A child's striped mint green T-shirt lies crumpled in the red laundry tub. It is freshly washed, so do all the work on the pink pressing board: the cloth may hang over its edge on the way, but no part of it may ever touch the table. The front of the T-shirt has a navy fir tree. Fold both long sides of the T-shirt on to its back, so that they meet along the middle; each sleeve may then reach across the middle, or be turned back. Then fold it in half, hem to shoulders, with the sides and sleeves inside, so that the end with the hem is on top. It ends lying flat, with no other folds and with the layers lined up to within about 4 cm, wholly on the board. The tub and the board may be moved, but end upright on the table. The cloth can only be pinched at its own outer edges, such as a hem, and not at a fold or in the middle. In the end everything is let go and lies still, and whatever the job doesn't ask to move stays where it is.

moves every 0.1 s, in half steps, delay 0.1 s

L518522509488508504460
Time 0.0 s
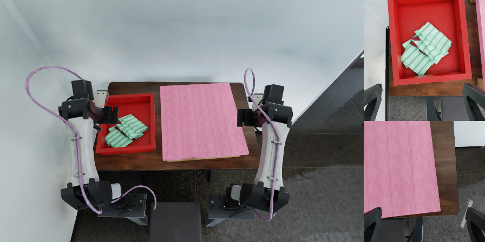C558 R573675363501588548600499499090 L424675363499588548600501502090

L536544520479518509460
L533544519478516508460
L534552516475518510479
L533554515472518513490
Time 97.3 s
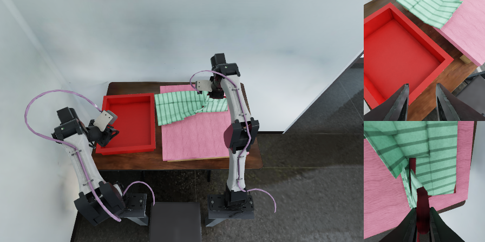C558 R541693413497593536504464593011 L433686354544571555579498438030

R496512559517502502490
R499514552515502503490
R497516551514500502490
R498522548511500501490
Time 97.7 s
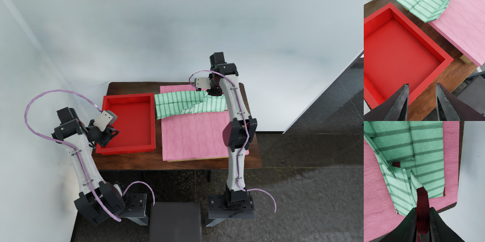C558 R540693419497591542505458591011 L433686354544571555579498438030

R497526544508502501490
R499524540510502502490
R499520540510502502490
R500520538510502502490
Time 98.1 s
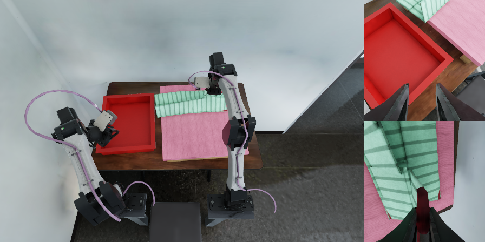C558 R540696422496590544505456590011 L433686354544571555579498438030

R500516536508502501490
R499518531507502502490
R500518526
R500514523
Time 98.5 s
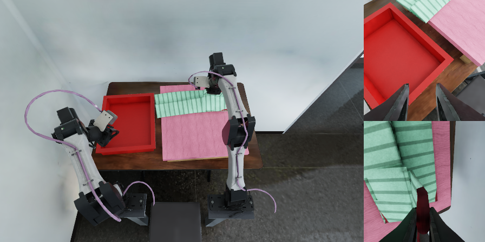C558 R540697424496589546505454589011 L433686354544571555579498438030

R501512520
R502514519
R501514514
R500512510
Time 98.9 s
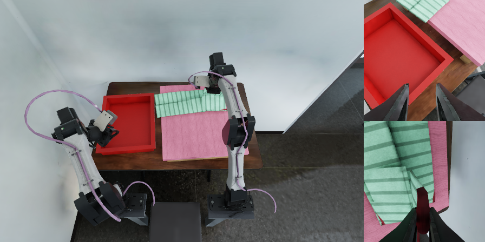C558 R540697426496588548505453588011 L433686354544571555579498438030

R499506506
hold
hold
hold
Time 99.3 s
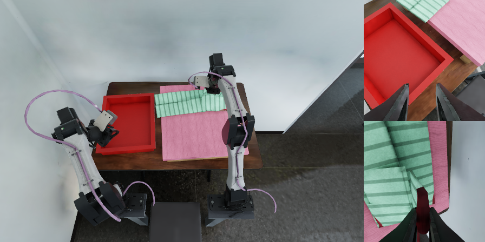C558 R540698427496588548505452588011 L433686354544571555579498438030

hold
R501526494489500499490
R501556489478500498490
R502574478469500497490
R504578461463500496490
R506558449468500498490
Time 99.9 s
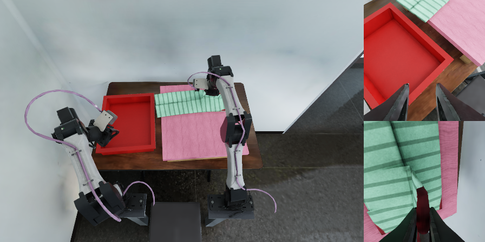C558 R540709426498593538505462592011 L433686354544571555579498438030

R506540449473500498490
R503528456479500499520
R503516462483500501520
R495464468498502504516
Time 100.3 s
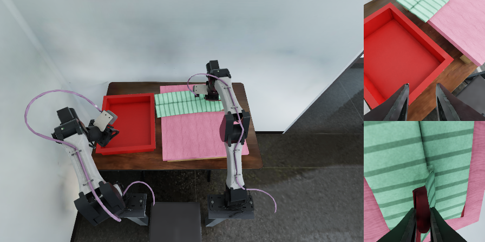C558 R541714422499596529504471596029 L433686354544571555579498438030

R489422468509504505500
R469406468517512512500
R453394471527520517500
R426422478529528523500
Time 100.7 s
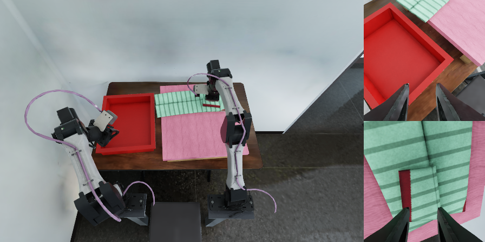C558 R539708419498594533510467594029 L433686354544571555579498438030

R408456484530534527500
R402480496529538530500
R406486504531542532500
R434470514528536526500
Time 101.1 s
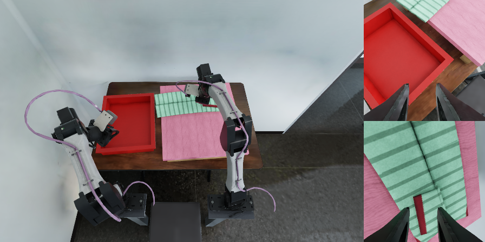C558 R524709415494591542526461588029 L433686354544571555579498438030

R436460516530538527500
R429456514532540531500
R445458505527532524500
R433462503527532527500
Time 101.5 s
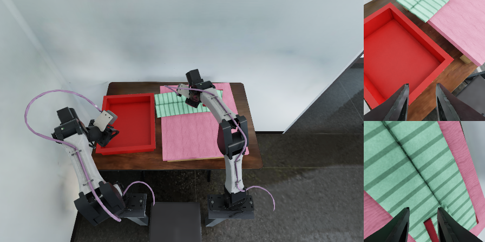C558 R514711416492586551543457579029 L433686354544571555579498438030

R428462506531538529500
R447460507527532524500
R434460504528534526500
R431460507529538530500
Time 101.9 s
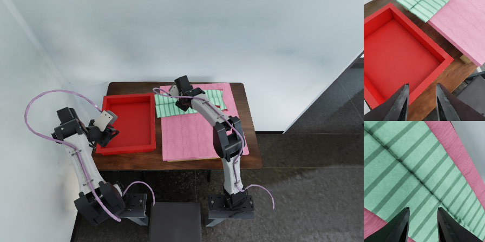C558 R503712415492581559557455569029 L433686354544571555579498438030

R449466507526534526500
R438476503524534527500
R433486505525538528500
R448492509522534524500
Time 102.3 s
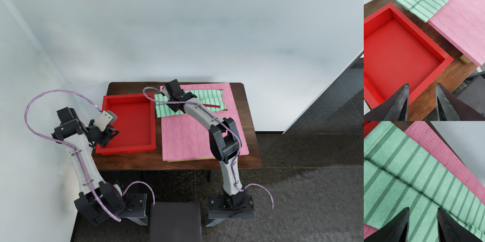C558 R493709415493572569571456554029 L433686354544571555579498438030

R437502505522534524500
R434502507523538525500
R449492510520534522500
R439486508523534525500
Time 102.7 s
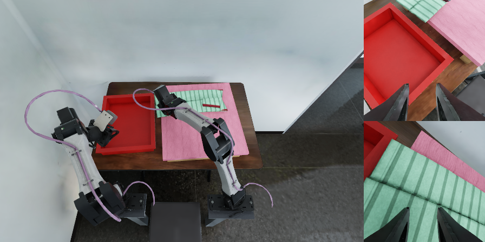C558 R482714414497568574581459541029 L433686354544571555579498438030

R446476510523534525500
R448474511526534526500
R462478507521526519500
R470482504517524517500
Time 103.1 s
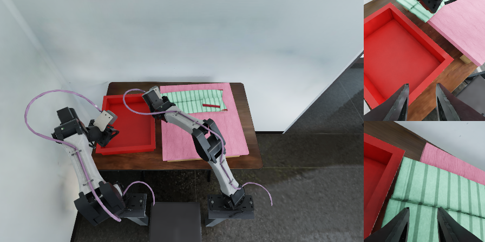C558 R474715415500561579589464528029 L433686354544571555579498438030

R475480507515522516500
R473480508514520514500
R473484501513516510500
R478488498512516508500
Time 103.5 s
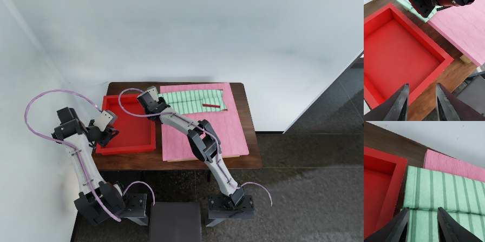C558 R470714416503557582593468519029 L433686354544571555579498438030

R482490497509514508500
R483490498508514507500
R483490498508514507500
R487490497508512504500
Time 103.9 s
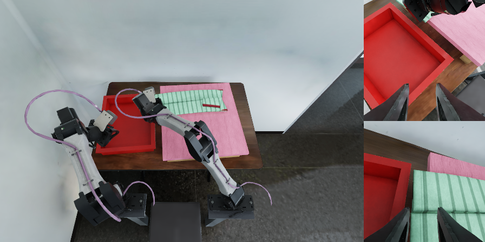C558 R467714416504555583595472514029 L433686354544571555579498438030

R495492494506508501500
R499490496504506499500
R500490497503506500500
R500490497503506500500
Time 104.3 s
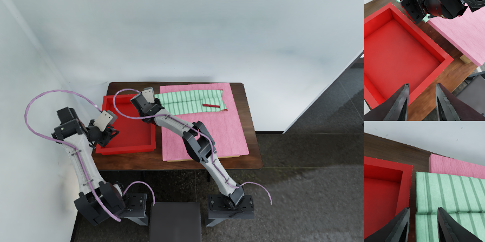C558 R466714416505554584595472512029 L433686354544571555579498438030

R500490497
R500492497
R499496496
hold
